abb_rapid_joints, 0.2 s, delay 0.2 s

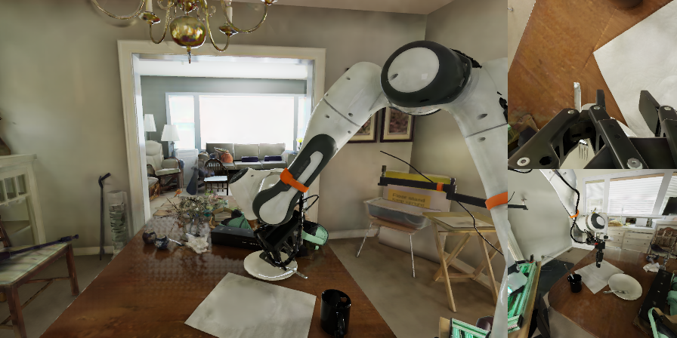R joints -14 24 12 -117 -35 121 39, 514 -111 150, -27 -41 -87, 24 85 -47, 40. Camera 159 543 592, 60 -78 -18, -79 -61 1
MoveAbsJ [-14.0,24.2,12.2,-117.2,-35.0,120.7,38.6], vmax, fine, tool0;
g_MoveTo 39.9;

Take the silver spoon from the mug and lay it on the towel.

MoveAbsJ [-25.8,17.1,13.7,-121.3,-7.4,115.2,27.6], vmax, fine, tool0;
g_MoveTo 40.1;
